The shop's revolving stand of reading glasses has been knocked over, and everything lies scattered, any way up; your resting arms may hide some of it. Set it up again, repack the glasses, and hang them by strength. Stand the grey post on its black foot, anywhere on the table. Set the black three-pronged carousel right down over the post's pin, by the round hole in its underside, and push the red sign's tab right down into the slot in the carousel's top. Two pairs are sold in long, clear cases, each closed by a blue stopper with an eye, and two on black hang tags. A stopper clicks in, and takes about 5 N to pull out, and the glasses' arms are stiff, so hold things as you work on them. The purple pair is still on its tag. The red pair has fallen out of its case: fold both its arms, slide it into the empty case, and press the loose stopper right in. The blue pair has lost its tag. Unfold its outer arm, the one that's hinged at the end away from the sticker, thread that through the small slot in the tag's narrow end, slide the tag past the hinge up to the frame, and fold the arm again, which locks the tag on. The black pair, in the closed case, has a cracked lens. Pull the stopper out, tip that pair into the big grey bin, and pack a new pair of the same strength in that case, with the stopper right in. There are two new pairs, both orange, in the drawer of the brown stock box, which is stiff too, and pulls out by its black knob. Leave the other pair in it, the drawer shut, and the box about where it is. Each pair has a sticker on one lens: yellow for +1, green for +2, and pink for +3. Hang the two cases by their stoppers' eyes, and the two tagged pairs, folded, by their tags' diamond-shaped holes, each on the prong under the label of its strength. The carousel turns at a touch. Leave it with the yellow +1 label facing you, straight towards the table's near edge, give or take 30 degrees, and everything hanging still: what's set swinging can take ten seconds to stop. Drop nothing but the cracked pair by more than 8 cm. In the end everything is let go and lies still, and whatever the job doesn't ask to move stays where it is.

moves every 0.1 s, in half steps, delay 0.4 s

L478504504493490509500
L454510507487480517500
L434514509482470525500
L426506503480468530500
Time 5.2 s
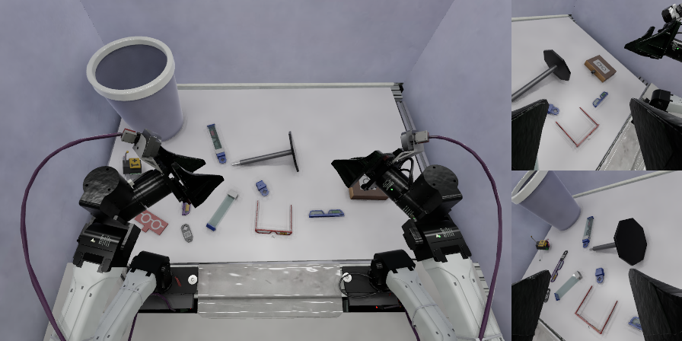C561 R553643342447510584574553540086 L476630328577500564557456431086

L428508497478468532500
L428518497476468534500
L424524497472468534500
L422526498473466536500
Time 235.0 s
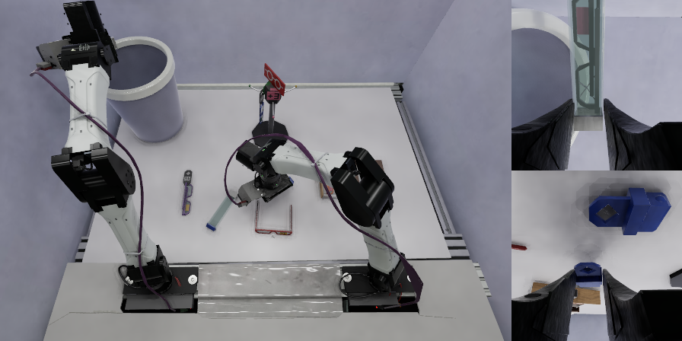C561 R521707353512599511447497584028 L391624419442545568486412546030

R526526500495502488490 L500504500
R526522500495502488490
R526520500495502488490
R526520500495502488490
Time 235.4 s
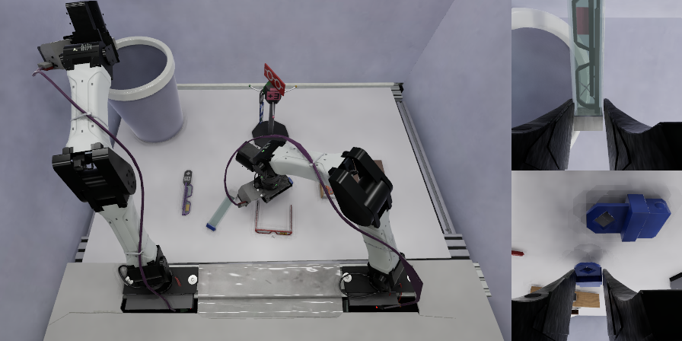C561 R521709353512599511447496584028 L392624419441545567486412546030

R526520500495502488490
R526518498495502488490
R520510499495502490490
R512502497496500494490
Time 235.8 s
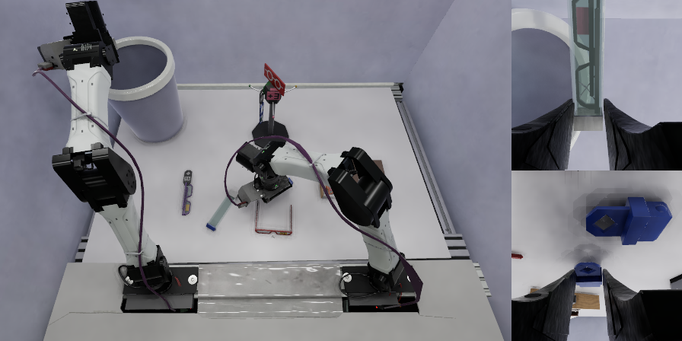C561 R521710354512599512447496584028 L392625419441545567486412546030

R506502496
R504502496
hold
hold
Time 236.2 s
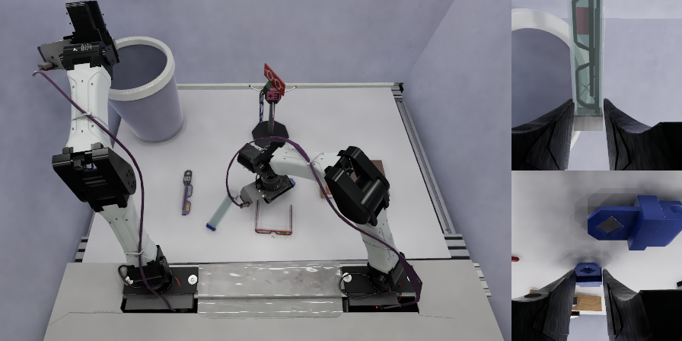C561 R524712354516598511448499585028 L392625419441545567486412546030

hold
hold
hold
hold
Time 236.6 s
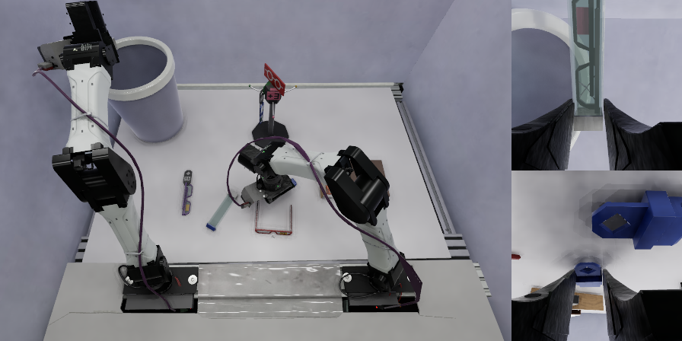C561 R525712354517598510448500585028 L392625419441545567486412546030

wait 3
R496500500500500502518
R496500500500500502518
R498500500500500502517
R496496502
R496494504
R496494504
R496496504
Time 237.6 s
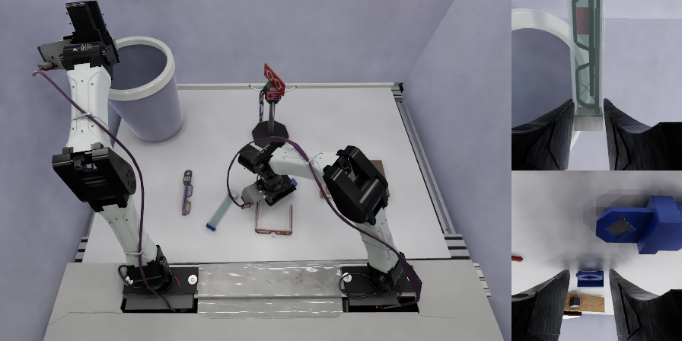C561 R525713353518598509448502585045 L392625419441545567486412546030

R496496504
R498494502
R498494502
R498496502
R498496502
R498496502
R498496502
R498496502
R498496502
R498496500
R498496500
hold
R500496500
R500496498
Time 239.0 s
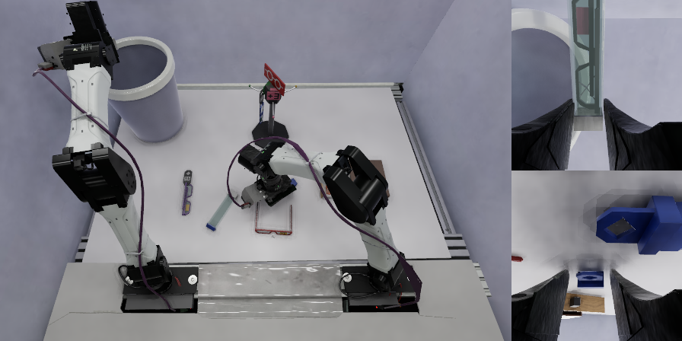C561 R525713354517598509448501585045 L392625419441545567486412546030

R502496498
R502478498 L502496500497500514490
R502462498 L504492502496500530490
R502448498 L506486502495500544490
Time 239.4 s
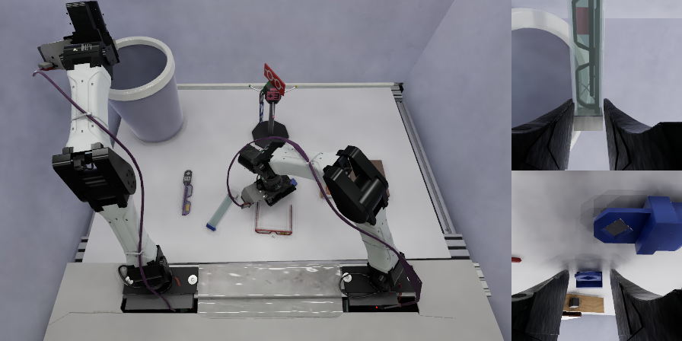C561 R525713354517598509448501585045 L392625419441545567486413546030

R500438500 L504464498498500552490
R496448502 L495432490505498544490
R494462504 L489402483513496547490
R496478502 L486390477516494553490
R496488502 L490396475512494557490
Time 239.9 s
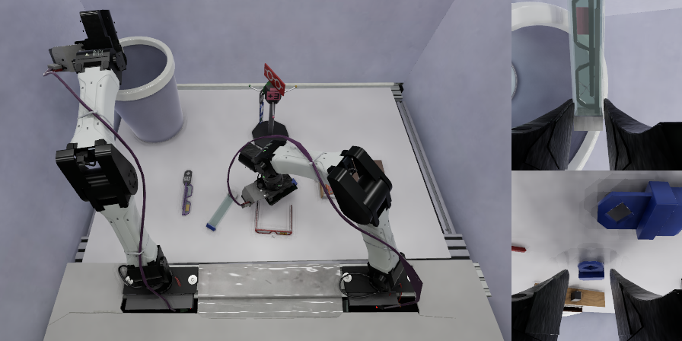C561 R525708353516598509448501585045 L395635422438545565498417555030

R494490504 L496398478510496561490
R492490507 L497396480510496561490
R492492507 L494400478510496561490
R494496504 L494396476510494561490
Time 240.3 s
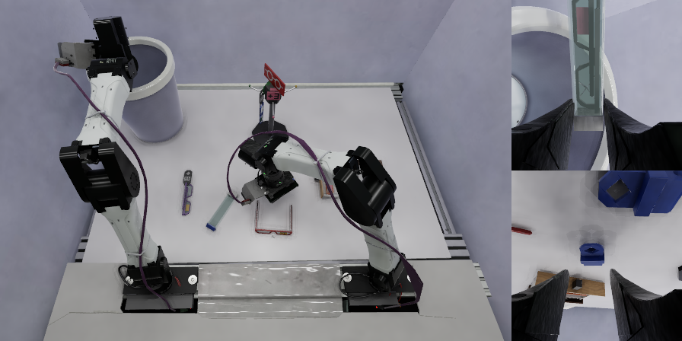C561 R525705353516598510448500585045 L394634422433535565513419557030

L494392476512494561490
R502504498 L498390476512496561490
R502508498 L500390474512496561490
R502508498 L502390472512496559490
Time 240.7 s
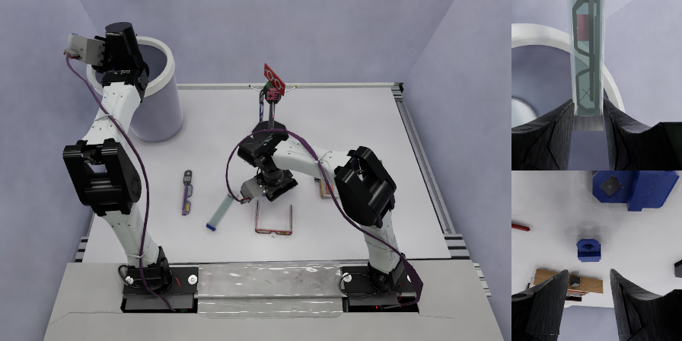C561 R524703354516598510448499585045 L396632423428519566535427559030

R500508500 L502390472512496559490
R502508500 L504392474510498559490
R502506500 L506402475508498560490
R500506500 L506416477509500545490
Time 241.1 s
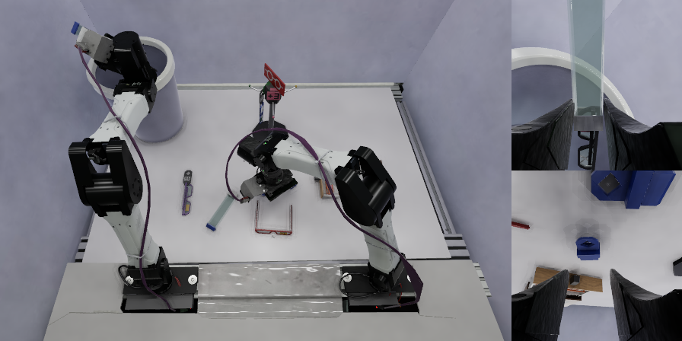C561 R524702354516598510448499585045 L397629424426499568556443560030

R500506500 L507430483508500529490
R502506500 L507444487509502517490
R500506500 L507454491507504512490
R500504500 L508460493507504508490
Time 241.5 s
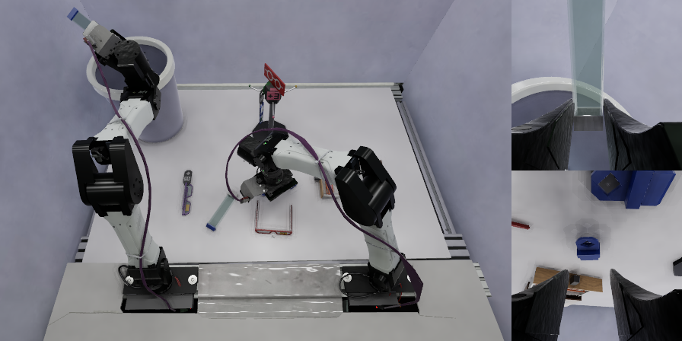C561 R524702354516598510448499585045 L396622422428481566567458561030

L508466493504504506490
L508470493504504504490
L506472494504504504490
L503472492506502502490
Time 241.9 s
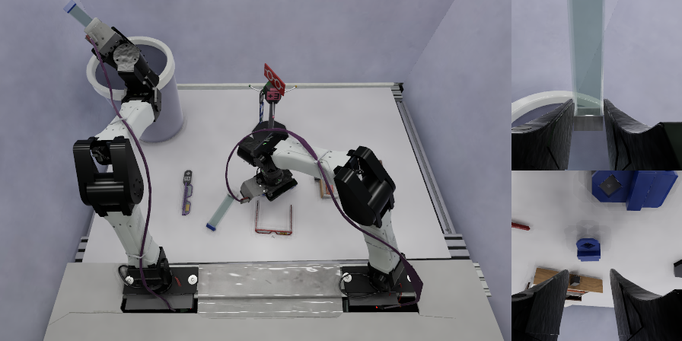C561 R524703354516598510448500585045 L396619421428476566569461561030

L503474492506502502490
L501476490
L499482492
L500494496
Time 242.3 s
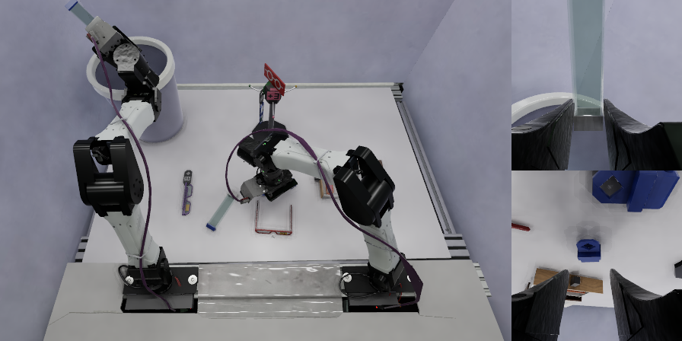C561 R524703354516598510448500585045 L397618421430475567571463560030

L498504502
L498510504
L498512504
L498512504
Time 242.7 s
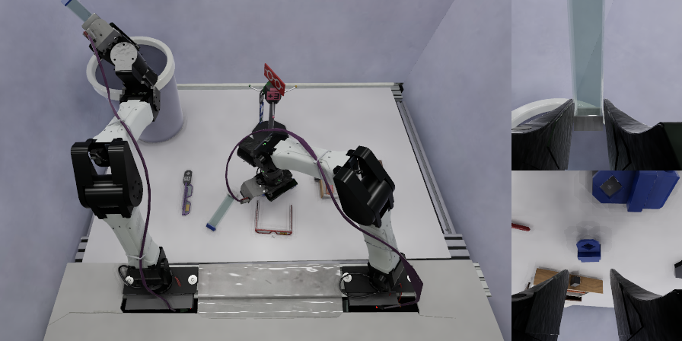C561 R524703354516598510448500585045 L397614420431472566571461558030

L498512504
L498512504
L498512504
L498510504
L498510504
R518486497500516502500 L500510504
R534472494502532502500 L498510504
R547458491502546504500 L498510504
R559444488504558506500 L500510504
R561432486507562508500 L498510504
R561426482507564510500 L500510504
R561428478507564510500 L500510504
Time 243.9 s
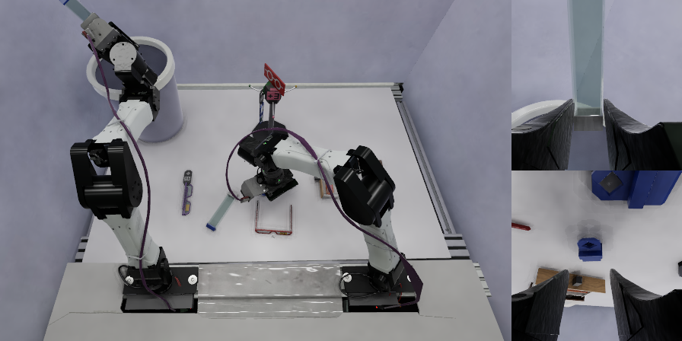C561 R527703354518598508454501589045 L398614420431472566571461558030

R562434475505564508500 L500510504
R562438473503564508500 L500508504
R564440473503564508500 L500508504
R560444476503564508500 L500506502
